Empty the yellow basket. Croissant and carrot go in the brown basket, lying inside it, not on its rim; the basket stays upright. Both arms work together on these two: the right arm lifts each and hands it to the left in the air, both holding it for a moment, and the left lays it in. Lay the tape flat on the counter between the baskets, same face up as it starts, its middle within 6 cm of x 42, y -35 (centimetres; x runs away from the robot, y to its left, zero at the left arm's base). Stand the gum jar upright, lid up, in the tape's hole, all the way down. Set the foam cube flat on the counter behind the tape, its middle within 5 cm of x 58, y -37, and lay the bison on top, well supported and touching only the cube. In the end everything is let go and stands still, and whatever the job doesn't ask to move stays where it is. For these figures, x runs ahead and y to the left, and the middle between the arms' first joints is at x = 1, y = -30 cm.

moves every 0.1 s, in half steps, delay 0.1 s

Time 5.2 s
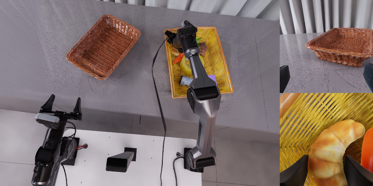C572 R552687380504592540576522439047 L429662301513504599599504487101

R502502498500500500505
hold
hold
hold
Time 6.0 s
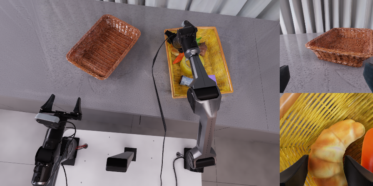C572 R552687380504591540576523440047 L429662301513504599599504487101

R493390493518496502500 L503468510480500486500
R467372493522482504500 L519434532461500472494
R441364496525470506500 L535392551449502457494
R405360494529452507500 L558378577442504448492
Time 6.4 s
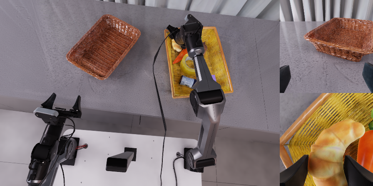C572 R551673379502588548578528445047 L430661303513522597599495488098

R376362490531438507500 L574382595440506446495
R353370481535426507500 L590402610440512446494
R346378471535422507500 L600414616442516446500
R337408462533416505500 L611430619446522447494
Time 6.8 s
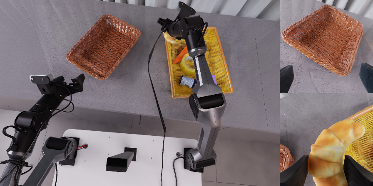C572 R534655378482580557590536477047 L441647319525551582593465493090

R331430457532412503500 L615436619448526447495
R326470449528412503500 L618452617453530449495
R324498446524412504500 L624456612456534446500
R342522448519422506500 L618464597463536448500
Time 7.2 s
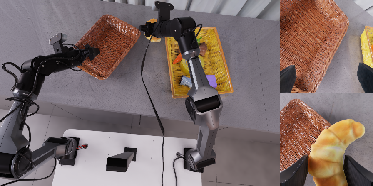C572 R510649370457574551590535525048 L458646343548566558581441501083

R360536450513430507500 L610464577467536449500
R394532463509450509500 L587456543478532458500
R419518472507466511500 L566444515488526465500
R446496483505482514500 L545428489499520474500
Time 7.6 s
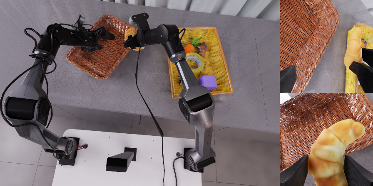C572 R492658362443574536576531557048 L471654361566566536568427508083

R463482492504490516500 L532416475506516479500
R471476495502494516500 L527412465508514483500
R473476495499496514500 L524410463508512483500
R476478496499498514500 L524412463508512483500
